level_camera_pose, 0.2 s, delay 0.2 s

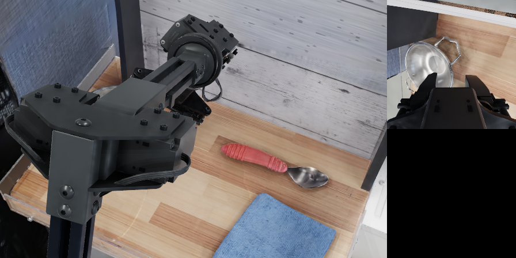R -48 576 449, -44 89 12, 85 46 -24, 36. Camera 626, 0 81 59, 100 0 0
R488644362456589512585546476036

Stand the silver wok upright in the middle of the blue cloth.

R485649363456589512586546476024
